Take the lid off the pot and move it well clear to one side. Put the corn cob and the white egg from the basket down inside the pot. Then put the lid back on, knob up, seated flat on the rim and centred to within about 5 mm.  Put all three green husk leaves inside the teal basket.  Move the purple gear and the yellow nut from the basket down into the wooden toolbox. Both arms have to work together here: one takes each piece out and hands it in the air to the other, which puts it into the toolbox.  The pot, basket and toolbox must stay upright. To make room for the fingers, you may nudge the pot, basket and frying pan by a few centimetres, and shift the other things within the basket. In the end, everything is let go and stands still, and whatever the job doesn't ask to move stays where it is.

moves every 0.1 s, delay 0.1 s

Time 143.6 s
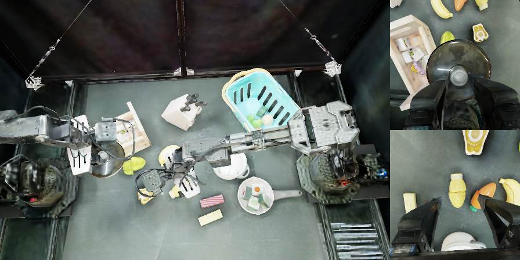C566 R488724309480597488452501588058 L437694321530595506519500402026

R501510498
R499499499500500501500
R497495500
R497495500
R498495500
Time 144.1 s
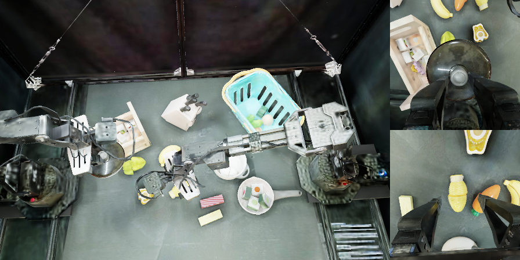C566 R488728309481598488452501588058 L437694321530595506519500402026

R497495500
R496495499
R496495500
R496495500
R496495500
R497495499
R496495500
R497496499
R497496500
R498496499
R498496499
R498496500
R498497500
R498496500
R498496500
R498496500
R498497499
R497496500
R498497500
R499497500
R499498500
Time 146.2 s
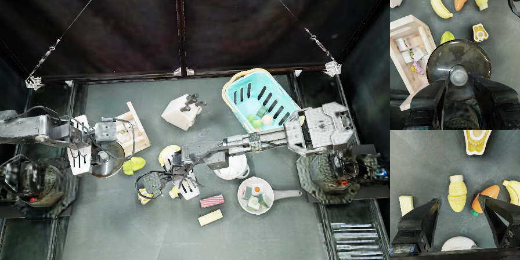C566 R488727309481597489452501588058 L437694321530595506519500402026

hold
R499498499
R502510499
R505522498499501499500
R508530498
R509535498500500497500
R508533498
R508531497
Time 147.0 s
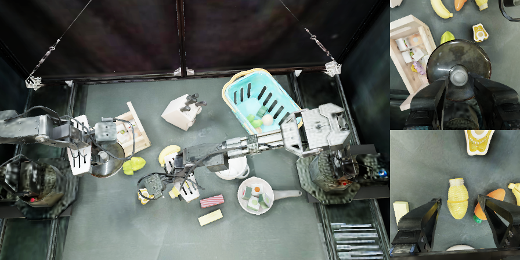C566 R488734309479597488454501589058 L437694321530595506519500402026

R507521496
R506513498
R506509498500500498495
R506508499500500498495
R506508499500500498490
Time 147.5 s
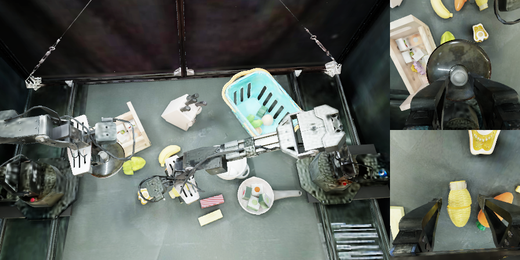C566 R487738308479597488454500589055 L437694321530595506519500402026

R508508499500500497490
R508509499500500497490
R508509499500500497490
R507508499500500497490
R508509499500500497490
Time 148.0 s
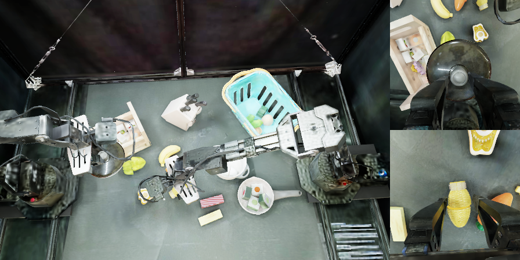C566 R487738308478597488454500589038 L437694321530595506519500402026

R507508499500500498490
R507507498500500498495
R507508499500500497495
R505505499500500498495
R504502500500500499505
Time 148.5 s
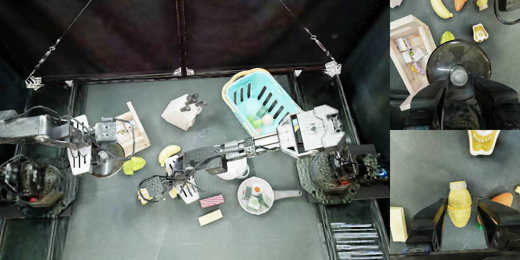C566 R487738308478597488454500589037 L437694321530595506519500402026

R504503500
R504503500
R503502500
R504503500
R504503500
R504503500
R504503500
R504503500
R504503500
R504503500
R503502500
R503502500
R504503500
R504503500
R504503500
R503502500
R503502500
R504503500
R504503500
R504503500
R504503500
R503502500
R503502500
R503502500
R503502500
R501488501500500500500
R499473500
R498449500502505500500
R495429499504511501500
R517432510507519499500
R539443520509523496500
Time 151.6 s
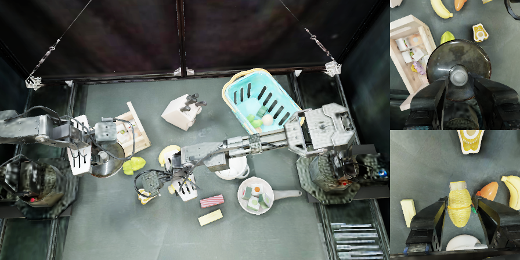C566 R489724309481598494463499593037 L437694321530595506519500402026

R555464537510524497500
R565485548509523499500
R569496553509522501500
R569500556509522501500
R559509547508519501500
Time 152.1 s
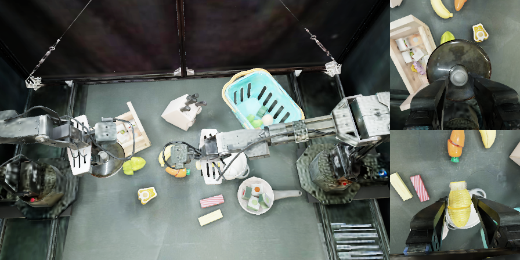C566 R513711325483598513497487599037 L437694321530595506519500402026

R549518537507516501500
R531528523504510500500
R518532513502504498500
R508522507
R503512505501501499500
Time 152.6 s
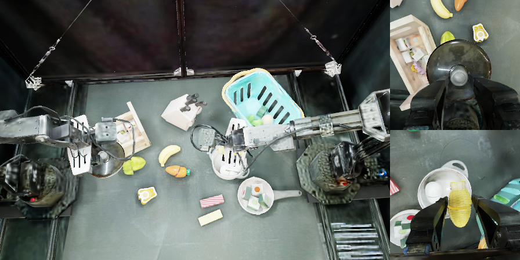C566 R528718336484596522514480597037 L437694321530595506519500402026

R500505504
R499503502500501499500
R501503503
R500503503
R500502503
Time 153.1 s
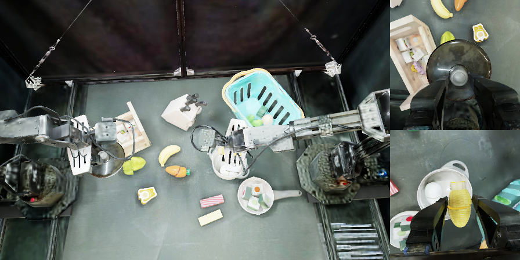C566 R528718336484596522514480597037 L437694321530595506519500402026

R500503503
R500502503
R500503503
R500503503
R500503503
R500502504
R500503503
R499502503
R500503503
R500503504
R500503503
R500503503
R500503503
R500502504
R500502504
R500503503
R499502502
R499503503
R499502503
R499502503
R499502503
R499502503
R500504503500501500500
R501505502499501501500
R502506501498502501500
R504508501497502501500
R506508501497502500500
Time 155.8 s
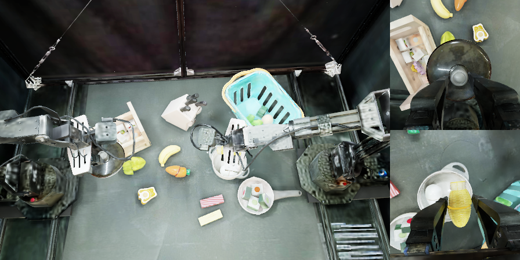C566 R527719336482596521516482597037 L437694321530595506519500402026

R506507501497502501500
R506507501497502501500
R506507501497502501500
R506506500497501501500
R506506500497501501500
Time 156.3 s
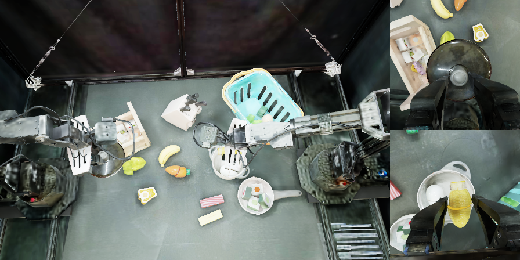C566 R528721336481597517519487597037 L437694321530595506519500402026

R506506500497501501500
R505505500
R504505501
R504506501
R504507501
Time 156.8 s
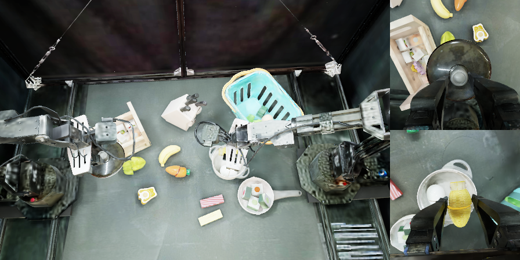C566 R529723336479597514521490597037 L437694321530595506519500402026

R504508502
R504509502501501498500
R504509502
R505511501
R505511500
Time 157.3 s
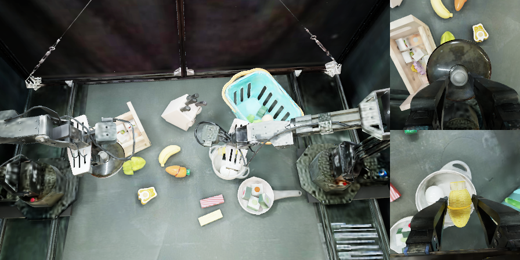C566 R528724337479597515521490597037 L437694321530595506519500402026

R505511499
R505511500
R505510500
R505510500
R505510500
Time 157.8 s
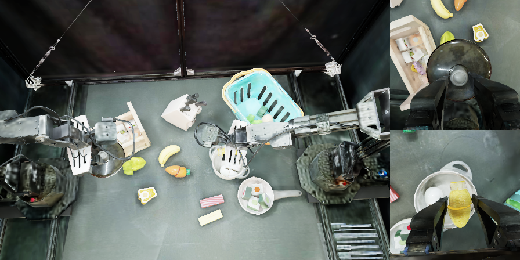C566 R528725337479597515521489597037 L437694321530595506519500402026

R505511499
R505511500
R505510500
R505510500
R505510499
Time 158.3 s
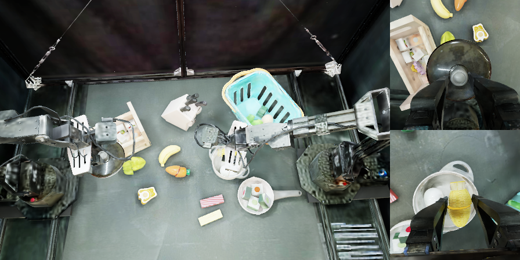C566 R528727337479597515521489597037 L437694321530595506519500402026

R505511499
R505511500
R505510500
R506510499
R506510499
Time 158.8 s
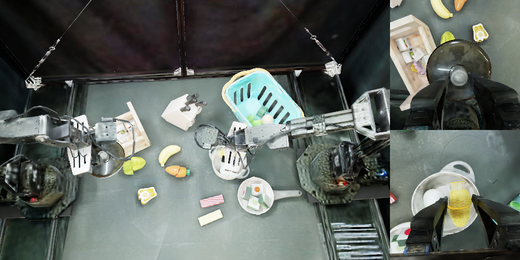C566 R528729337479597515521489597037 L437694321530595506519500402026

R506511500
R505511499
R506510500
R506510500
R506510500
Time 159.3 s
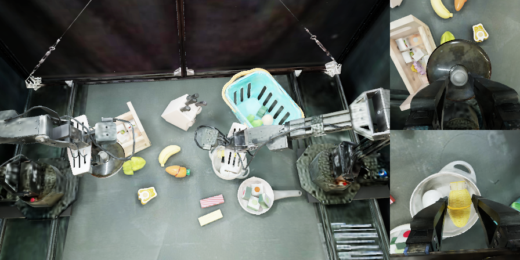C566 R528731337479597515521489597037 L437694321530595506519500402026

R506511499
R506511500
R506510500
R506510500
R506510499
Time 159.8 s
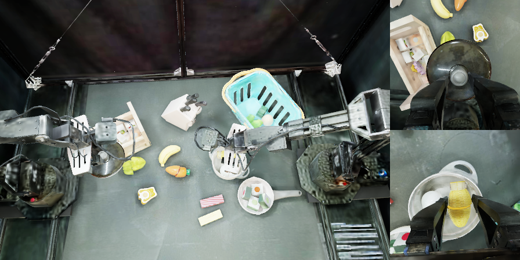C566 R528732337479597515521489597037 L437694321530595506519500402026

R506511499
R506511499
R506510499
R506508500
R505507499
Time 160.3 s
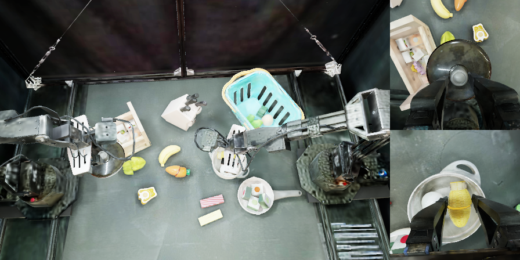C566 R528734337479596515521489597037 L437694321530595506519500402026

R504505499500500499500
R503503499
R502503499
R502502499499500500500
R502502499
R502502499
R503502499
R502502499
R502502499
R503502499
R503502500
R503502500
R503502500
R503502499
R503502499
R503502499
R503502499
R503502500
R502502500
R502502500
R502501499
R503502500
R503502499
R503502499
R503502499
R503502500
R502502500
R503502500
R502501499
R502501499
R502501500500500499514
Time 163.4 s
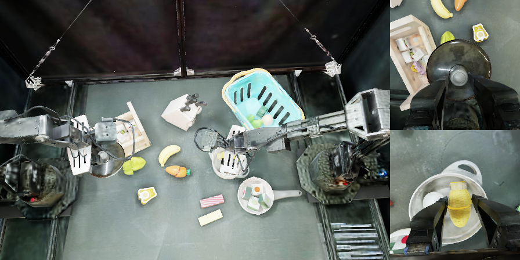C566 R528734336478596515522490597037 L437694321530595506519500402026

R502501500500500499507
R502501500
hold
hold
hold
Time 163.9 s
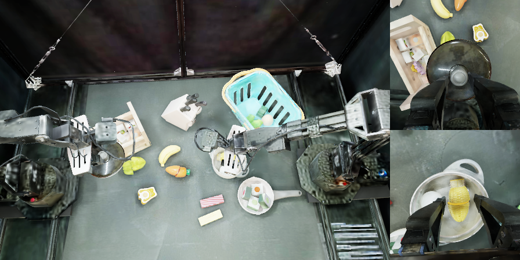C566 R528734336479597515522490597044 L437694321530595506519500402026

R498488500500499501500
R494474500
R493461500500499502500
R494455501500498502500
R497444499500491500500
R500436498499485498500
